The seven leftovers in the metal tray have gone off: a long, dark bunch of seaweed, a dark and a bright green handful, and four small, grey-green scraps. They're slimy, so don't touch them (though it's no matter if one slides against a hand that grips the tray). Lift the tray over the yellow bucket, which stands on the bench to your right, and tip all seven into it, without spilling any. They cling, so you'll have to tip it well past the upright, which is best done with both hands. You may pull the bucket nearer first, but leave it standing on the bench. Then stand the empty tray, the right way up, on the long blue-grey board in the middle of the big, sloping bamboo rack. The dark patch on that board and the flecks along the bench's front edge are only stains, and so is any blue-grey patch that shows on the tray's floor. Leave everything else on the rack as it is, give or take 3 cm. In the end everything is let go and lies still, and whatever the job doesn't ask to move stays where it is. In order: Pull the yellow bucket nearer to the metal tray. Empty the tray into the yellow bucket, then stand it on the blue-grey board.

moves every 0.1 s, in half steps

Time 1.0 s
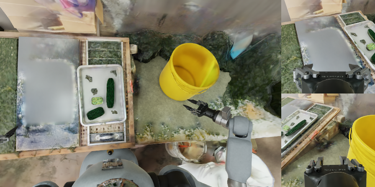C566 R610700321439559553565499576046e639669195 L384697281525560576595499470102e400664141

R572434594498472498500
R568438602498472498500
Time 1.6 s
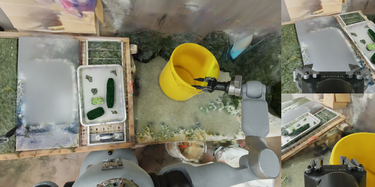C566 R617689348429560537544498590046e645640235 L384697281525560576595499470102e400664141

R489524513
R496508502
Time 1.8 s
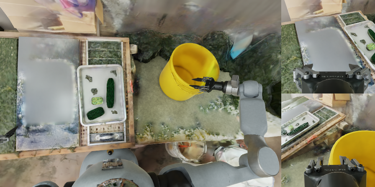C566 R616691348429560536545499589046e645639236 L384697281525560576595499470102e400664141

R500500500
hold
R494518501
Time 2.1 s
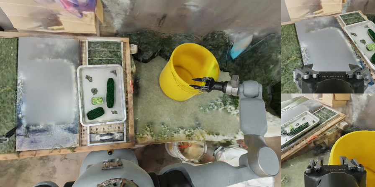C566 R616692349429560537545498589046e645639236 L384697281525560576595499470102e400664141

R490536505
R484550503496498500495
